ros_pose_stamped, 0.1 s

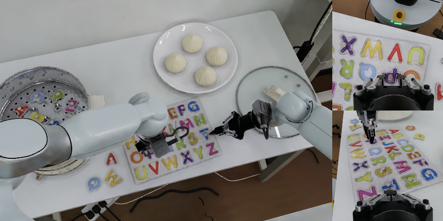R 461 -221 14, 18 69 -70, 97 -24 1, 0. L 451 -7 20, 1 3 -100, -24 97 3, 25. Camera 118 33 1071, 40 -11 -91, -26 -96 0
right_pose: {position: {x: 0.4615, y: -0.2208, z: 0.0142}, orientation: {x: -0.725, y: -0.569, z: -0.307, w: 0.237}}
right_gripper: {position: 0.0000}
left_pose: {position: {x: 0.4511, y: -0.0074, z: 0.0202}, orientation: {x: -0.118, y: 0.993, z: 0.014, w: 0.007}}
left_gripper: {position: 0.0246}

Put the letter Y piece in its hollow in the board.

right_pose: {position: {x: 0.4605, y: -0.2218, z: 0.0121}, orientation: {x: -0.727, y: -0.568, z: -0.305, w: 0.236}}
left_pose: {position: {x: 0.4522, y: -0.0046, z: 0.0524}, orientation: {x: -0.130, y: 0.991, z: 0.011, w: 0.001}}
